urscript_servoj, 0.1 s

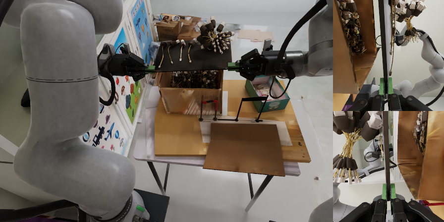R joints 11 28 -13 -120 88 85 -57, 524 -19 220, -7 100 -6, 2 -6 -100, 4. L joints -3 33 39 -120 -74 65 68, 479 284 220, 8 -99 -9, -1 -9 100, 3. Camera -102 2 710, 59 26 -76, 25 -96 -13
servoj([0.1878, 0.4933, -0.2244, -2.0911, 1.5293, 1.4872, -0.9892]) # right
rq_move(244) # right
servoj([-0.0557, 0.5710, 0.6798, -2.0885, -1.2972, 1.1320, 1.1907]) # left
rq_move(245) # left

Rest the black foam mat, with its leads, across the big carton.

servoj([0.1868, 0.5566, -0.2113, -2.0336, 1.5360, 1.4803, -0.9984]) # right
rq_move(255) # right
servoj([-0.0114, 0.6543, 0.6426, -2.0126, -1.3289, 1.0828, 1.1975]) # left
rq_move(255) # left
